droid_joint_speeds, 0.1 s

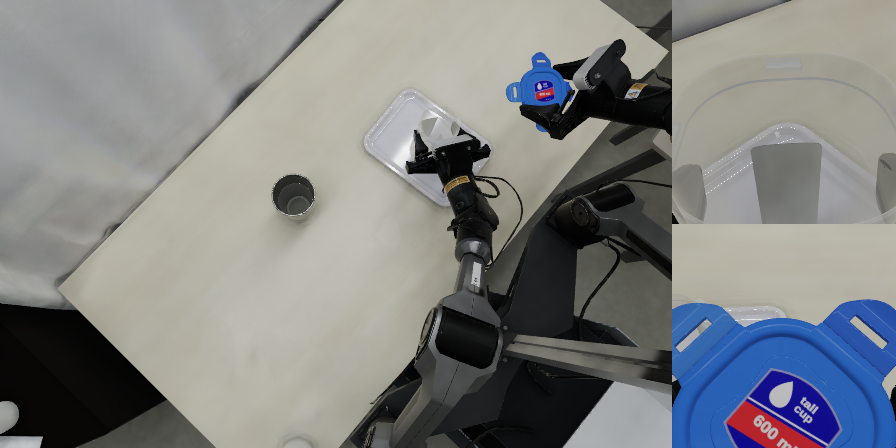R joints -29 41 -41 30 52 -40, 227 -321 286, 75 4 -66, 5 -100 -1, 88. L joints -68 131 -86 -63 -35 46, 326 -208 134, 77 -52 -38, -56 -83 -1, 72. Camera 240 174 965, 13 -13 -98, -73 -69 -1

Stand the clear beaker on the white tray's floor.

[0.00, 0.00, 0.00, 0.00, 0.00, 0.00, 0.23, 0.00, 0.00, -0.02, -0.06, 0.00, 0.04, 0.35]
